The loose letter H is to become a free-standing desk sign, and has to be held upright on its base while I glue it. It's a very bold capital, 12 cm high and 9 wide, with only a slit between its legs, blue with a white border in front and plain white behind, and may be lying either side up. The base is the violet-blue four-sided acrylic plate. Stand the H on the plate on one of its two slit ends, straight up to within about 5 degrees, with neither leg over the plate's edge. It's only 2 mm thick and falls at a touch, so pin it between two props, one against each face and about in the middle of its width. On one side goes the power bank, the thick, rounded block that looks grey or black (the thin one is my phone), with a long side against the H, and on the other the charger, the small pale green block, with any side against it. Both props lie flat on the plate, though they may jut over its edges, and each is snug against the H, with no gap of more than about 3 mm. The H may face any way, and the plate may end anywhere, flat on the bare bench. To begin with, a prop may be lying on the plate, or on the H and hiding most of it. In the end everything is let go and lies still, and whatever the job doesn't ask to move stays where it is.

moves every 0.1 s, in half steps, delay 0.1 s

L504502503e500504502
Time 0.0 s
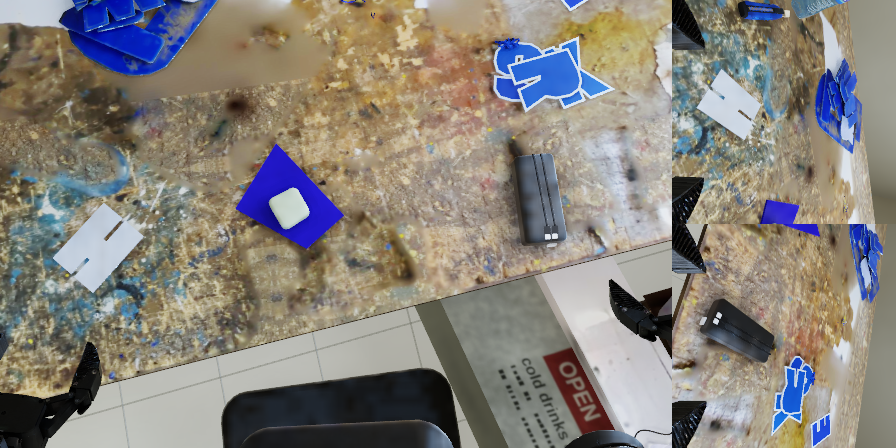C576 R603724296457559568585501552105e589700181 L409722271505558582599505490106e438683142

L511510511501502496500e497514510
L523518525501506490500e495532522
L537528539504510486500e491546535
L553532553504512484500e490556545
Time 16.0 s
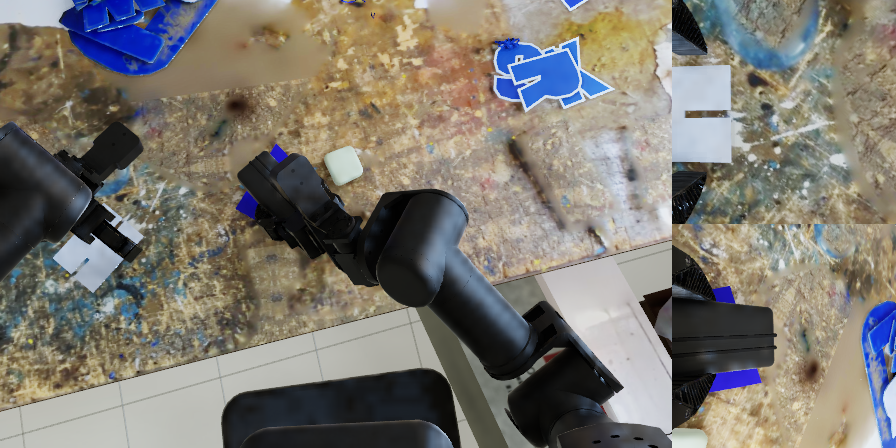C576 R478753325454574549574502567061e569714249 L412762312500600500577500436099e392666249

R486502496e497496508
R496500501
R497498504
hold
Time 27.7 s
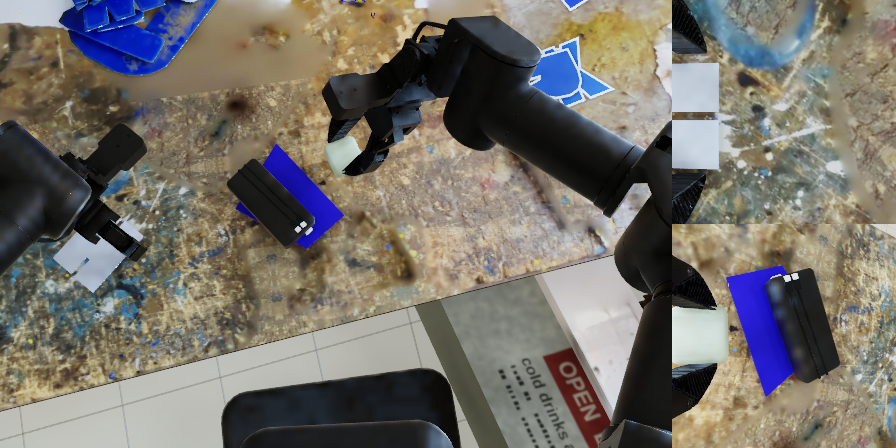C576 R504746340454587480460500592048e587668289 L412766313500600501578500437100e393665251

L500502498
L501502496
L501500496500500500492
L500498498500500500492
L500498498498500500490
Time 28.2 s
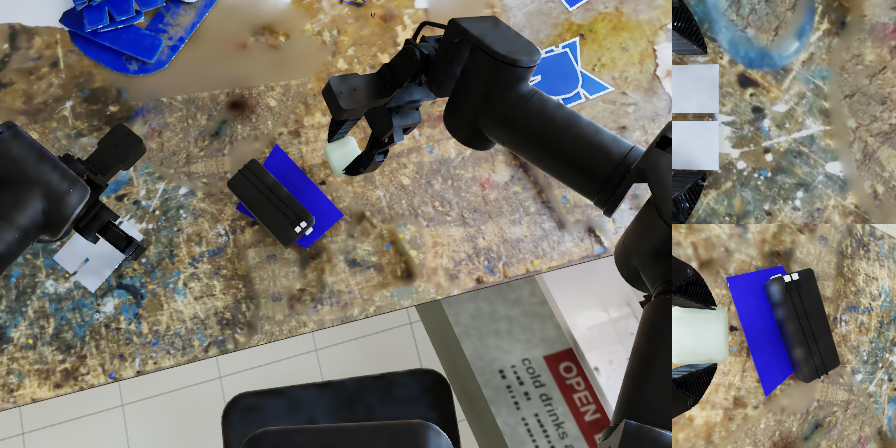C576 R504746340454587480460500592048e587668289 L412765314500600501578500437098e392664251

L501498496498500500492
L501500496498500500483
L503504494498500500485
L503504494498500500487
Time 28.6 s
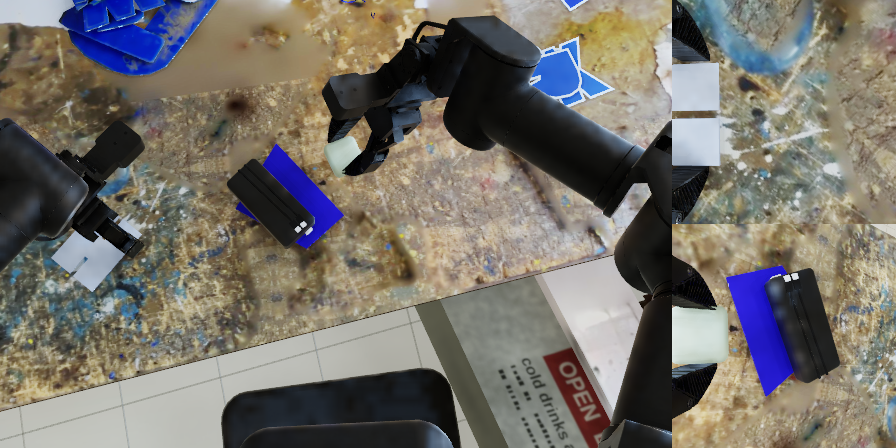C576 R504746340454587480460500592048e587668289 L412764314500600501578500437090e392664251

L503508492498500500490
L503508492498500500490
L503508492498500500490
L503482492
L503456492
L498436502e486456498
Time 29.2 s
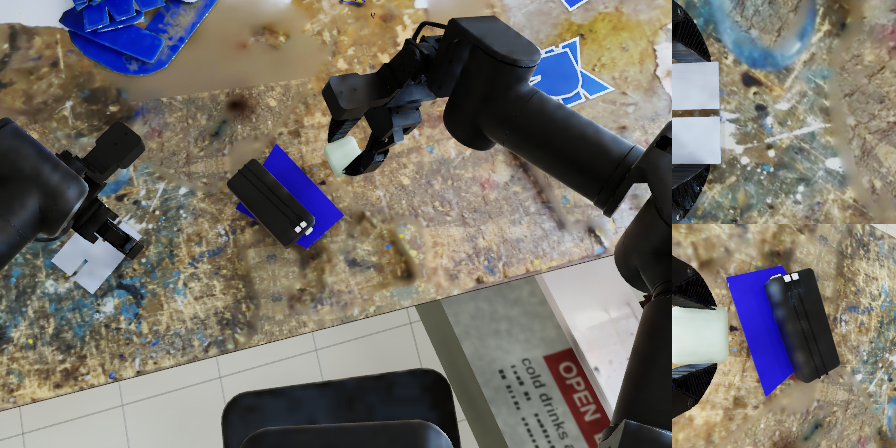C576 R504746340454587480460500592048e587668289 L412762313501600500578499437088e392663251

L499428508e488450500
L493456507
L495484505
hold
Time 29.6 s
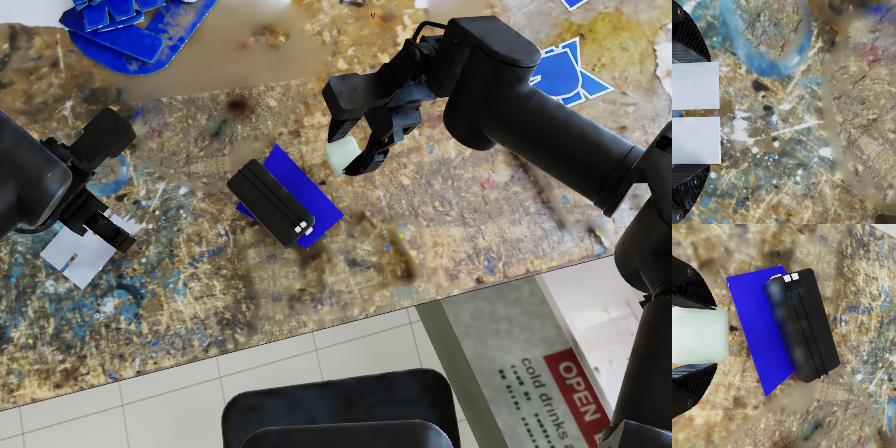C576 R504746340454587480460500592048e587668289 L413752313501600500578499437088e390656251

hold
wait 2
L525482507513502490490
L550468515525504479490
L539476511518502484490
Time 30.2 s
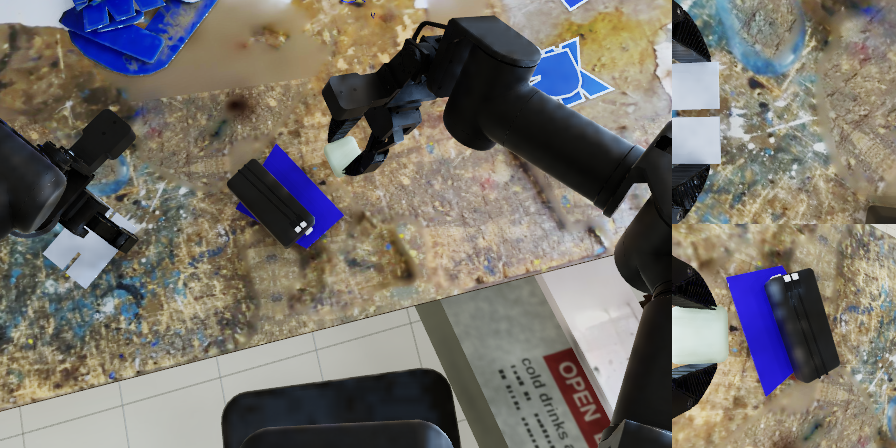C576 R504746340454587480460500592048e587668289 L415750314505600506577500437088e388656248

L541478509516502484490
L559472514523504477490
L539478509516502484490
L539480507516502484490
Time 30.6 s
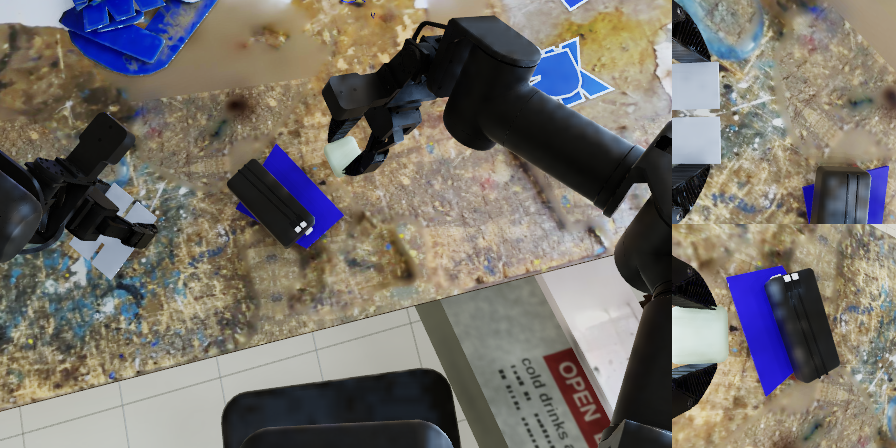C576 R504746340454587480460500592048e587668289 L425745317518596520576499435088e383657239

L556472516525502477490
L565466513530504474490
L565468511528504473490
L565470511528504473490
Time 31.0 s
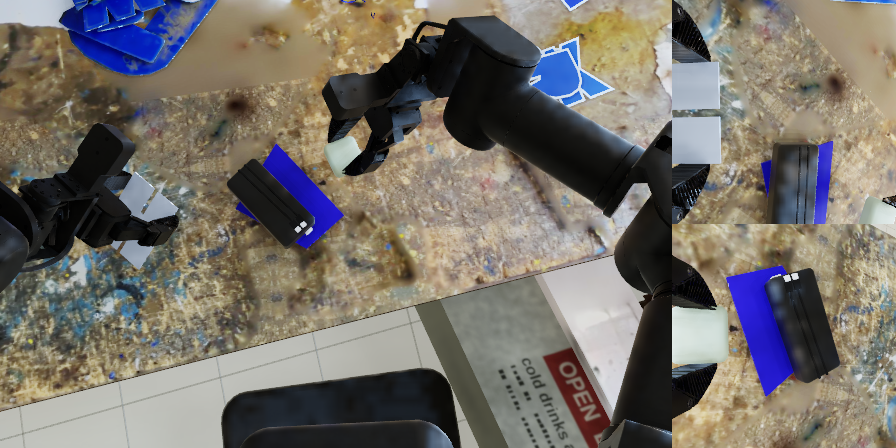C576 R504746340454587480460500592048e587668289 L436739320533587536575499433088e380657231

L565472513528504473490
L565476511528504473490
L563476510528502473490
L564480506526502473490
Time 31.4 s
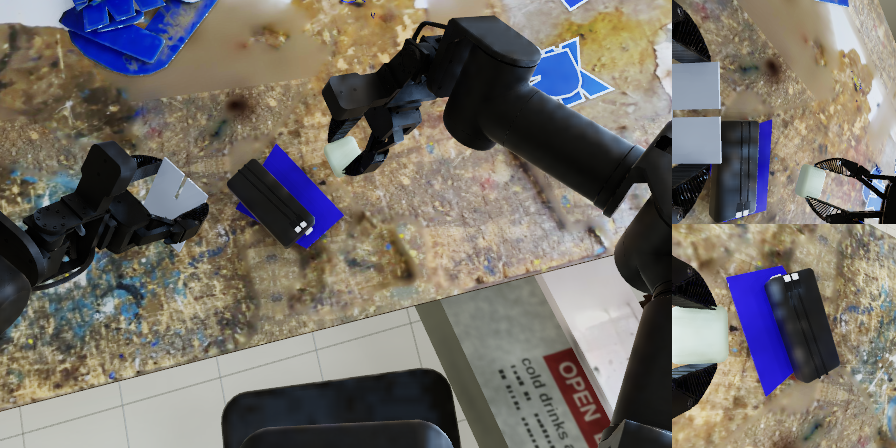C576 R504746340454587480460500592048e587668289 L448733324548572550573499431088e378658224

L563482508526504473490
L563484508527504475490
L563486510527504475490
L565488509526504473490
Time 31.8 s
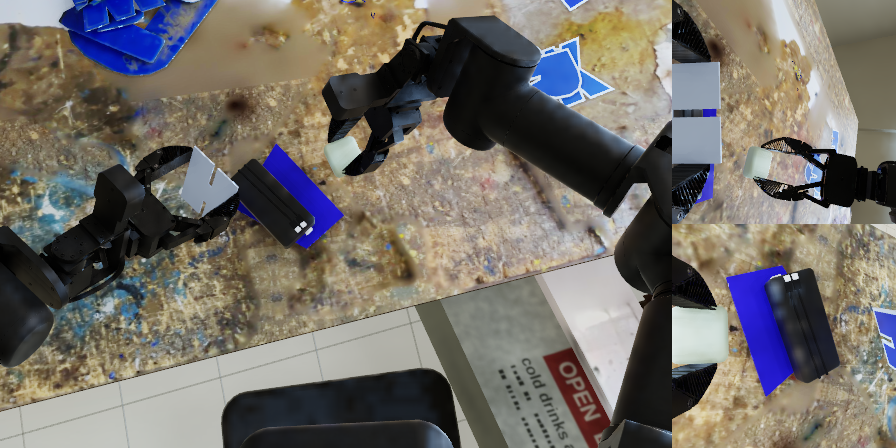C576 R504746340454587480460500592048e587668289 L462726327562546563571501429088e378663221

L563490510526502473490
L538500503514502484490
L532502502512502487490
L535492511516502484490
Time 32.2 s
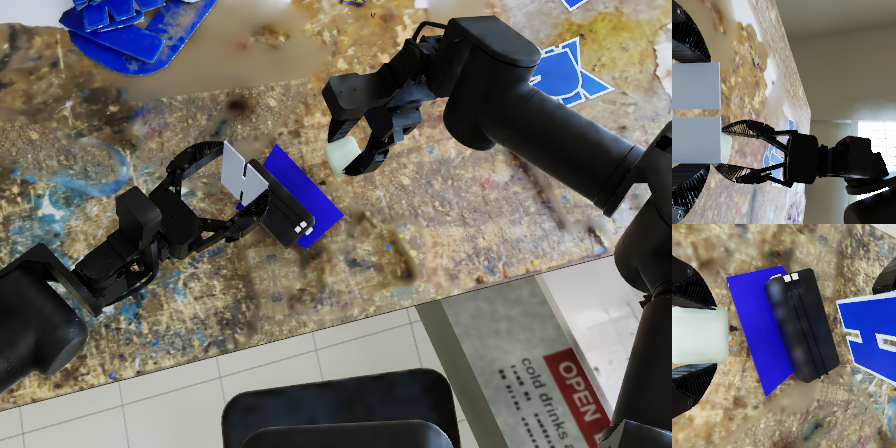C576 R504746340454587480460500592048e587668289 L473724329569526568570502428088e382672224

L541496508514502484490
L522504503507500491490
L518502502507500493490
L520500505509502491490
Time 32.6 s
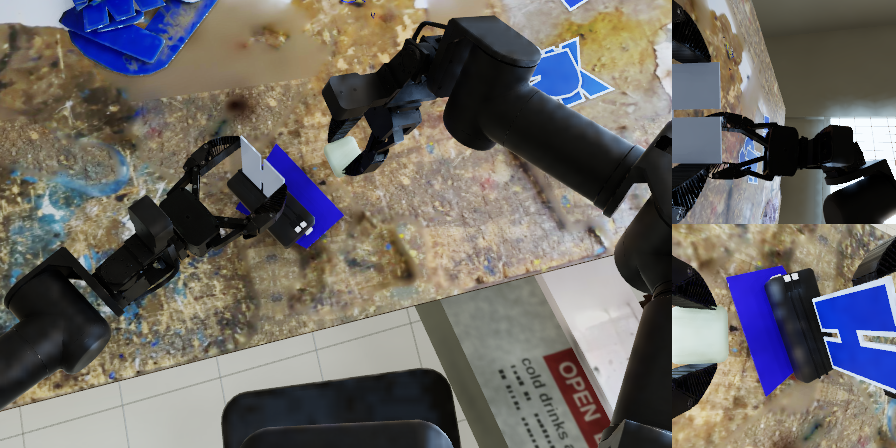C576 R504746340454587480460500592048e587668289 L479722330571513569569502428088e386678227

L522500505509502491490
L516502502507500495490
L512500502505500495490
L512500504505500495490
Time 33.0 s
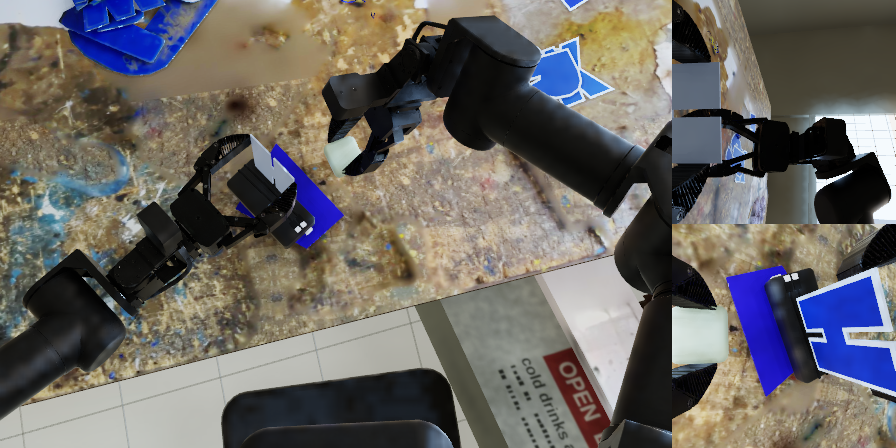C576 R504746340454587480460500592048e587668289 L482722331572506569569503427088e388682228

L512500504504502497490
L510498503504502497490
L510498503505500495490
L508500501
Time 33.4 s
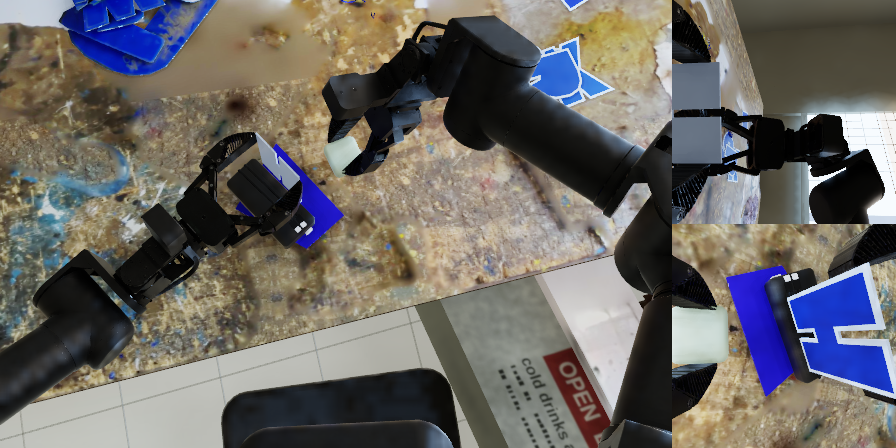C576 R504746340454587480460500592048e587668289 L484722332573502568568503427088e391685229

hold
hold
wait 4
L500516502e508510503
L501552506498500498490e525528507
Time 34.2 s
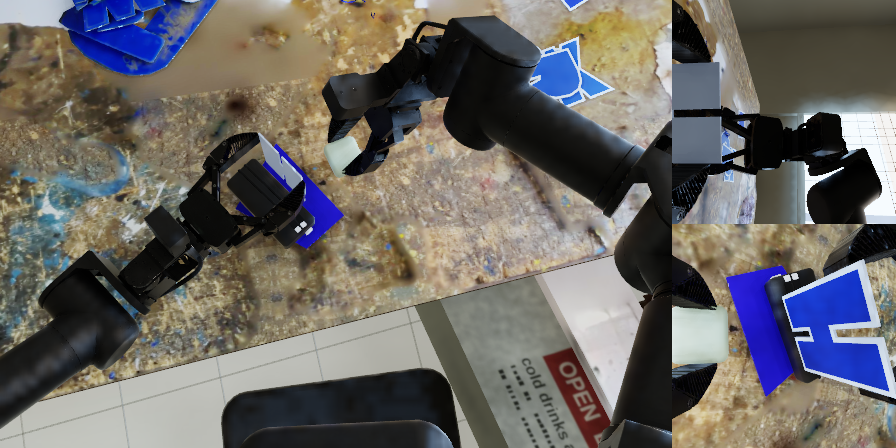C576 R504746340454587480460500592048e587668289 L485722332573500568568502427088e392686230

L503582504496500497490e541542511
L504578499e535536507
L503542496e518518502
L502512498
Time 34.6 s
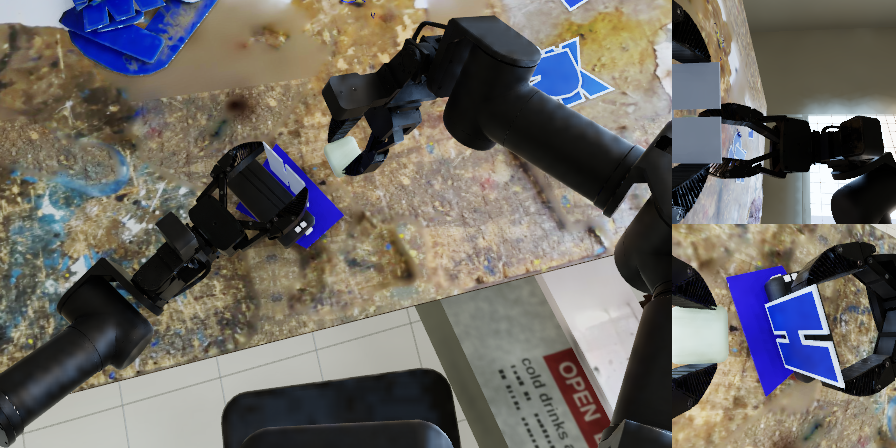C576 R504746340454587480460500592048e587668289 L485734333573500569569501428088e398693232

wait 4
L500502500
L498506500
L500506500
L500508498
